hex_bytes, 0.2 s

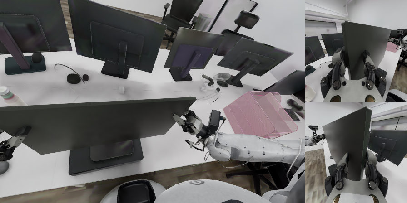R 212 409 259, -87 -25 43, 44 0 90, 44. L -250 383 139, 52 -30 80, 84 0 -54, 44. Camera 807, 22 80 56, 96 -26 0

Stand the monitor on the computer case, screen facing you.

7E57F680480980380365F7ED80980580080080060D
